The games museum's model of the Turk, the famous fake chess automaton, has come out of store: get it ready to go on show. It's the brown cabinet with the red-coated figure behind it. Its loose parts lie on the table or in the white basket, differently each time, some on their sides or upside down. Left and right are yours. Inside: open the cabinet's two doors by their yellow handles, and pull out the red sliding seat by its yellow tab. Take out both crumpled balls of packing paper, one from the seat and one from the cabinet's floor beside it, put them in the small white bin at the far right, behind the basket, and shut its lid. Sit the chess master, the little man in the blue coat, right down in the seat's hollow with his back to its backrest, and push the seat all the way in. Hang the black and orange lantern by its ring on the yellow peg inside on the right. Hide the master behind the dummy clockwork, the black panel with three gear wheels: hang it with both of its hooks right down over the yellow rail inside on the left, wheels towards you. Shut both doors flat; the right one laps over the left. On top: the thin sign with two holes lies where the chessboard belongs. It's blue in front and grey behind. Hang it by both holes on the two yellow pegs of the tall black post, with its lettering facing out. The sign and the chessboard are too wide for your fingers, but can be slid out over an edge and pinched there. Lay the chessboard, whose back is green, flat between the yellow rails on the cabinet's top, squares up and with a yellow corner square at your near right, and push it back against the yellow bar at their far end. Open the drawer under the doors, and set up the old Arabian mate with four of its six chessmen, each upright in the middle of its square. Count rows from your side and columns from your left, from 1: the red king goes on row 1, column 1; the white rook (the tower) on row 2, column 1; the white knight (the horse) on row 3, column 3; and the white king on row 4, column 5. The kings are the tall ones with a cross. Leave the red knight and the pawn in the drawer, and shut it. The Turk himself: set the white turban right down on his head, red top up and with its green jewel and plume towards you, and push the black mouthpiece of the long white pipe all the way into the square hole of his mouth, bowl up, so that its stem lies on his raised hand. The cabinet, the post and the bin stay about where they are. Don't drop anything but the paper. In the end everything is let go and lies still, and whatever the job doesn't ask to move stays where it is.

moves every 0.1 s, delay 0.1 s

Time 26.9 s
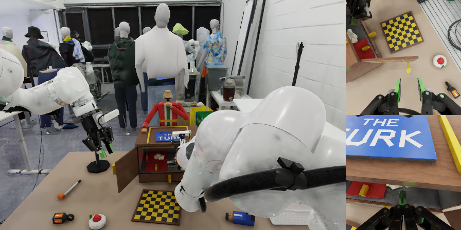C520 R505632463486557581599500517000e540542327 L435610440537591482458499409035e389521337

R503494485
R502495488
R501496489
R500497492
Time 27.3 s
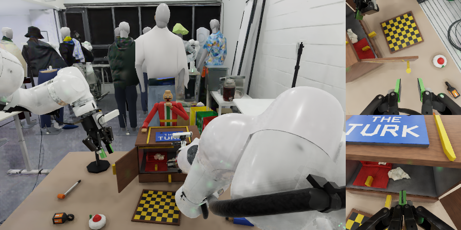C520 R506630458486557581599500517000e542541321 L435610440537591482458499409035e389521337

R501497493
R501497494
R501497493
R500498493
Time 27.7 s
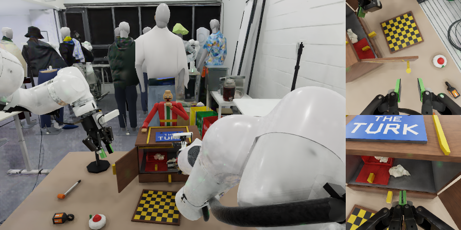C520 R506630455486557581599500517000e543541317 L435610440537591482458499409035e389521337

R500498495
R500499498
hold
R501499502
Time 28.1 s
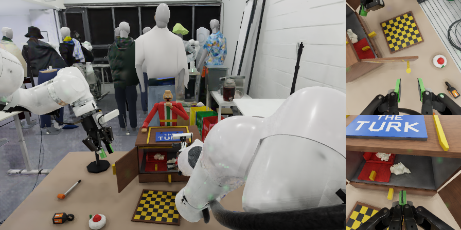C520 R506629453486557581599500517000e543540315 L435610440537591482458499409035e389521337

hold
hold
hold
hold
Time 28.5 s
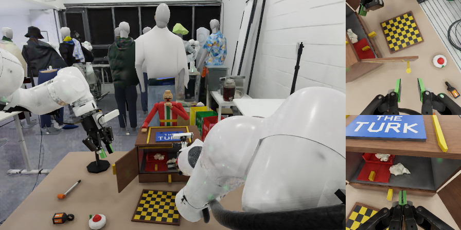C520 R506629454487557581599499517000e545539316 L435610440537591482458499409035e389521337

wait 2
R498476501499499507500
R496452502498498515500
R496440501496496518500
R498446500496496516500
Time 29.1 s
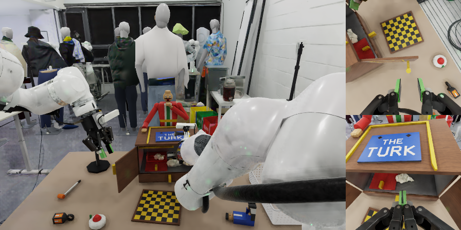C520 R505616455477555581597514518000e553533317 L435610440537591482458499409035e389521337

R496458498497498512500
R495469496496498510500
R497475498496499509514
R498475500496499509505
